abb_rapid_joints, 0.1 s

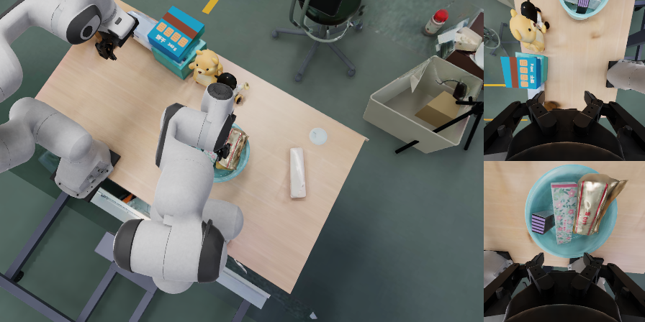R joints 22 -33 0 -170 10 121 -32, 205 -135 164, -31 3 -95, 4 -100 -5, 85. L joints -1 -41 0 -153 0 113 46, 335 242 321, 2 -1 -100, -100 3 -2, 85. Camera -48 -416 1468, 21 12 -97, 51 -86 0
T_ROB_R: MoveAbsJ [21.8,-32.9,0.3,-170.0,10.1,120.7,-32.4], vmax, fine, tool0;
T_ROB_R: g_MoveTo 84.9;
T_ROB_L: MoveAbsJ [-1.0,-41.3,0.3,-153.0,-0.5,113.1,45.9], vmax, fine, tool0;
T_ROB_L: g_MoveTo 85.0;

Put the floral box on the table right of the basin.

T_ROB_R: MoveAbsJ [22.2,-32.5,0.2,-170.7,11.1,121.9,-33.4], vmax, fine, tool0;
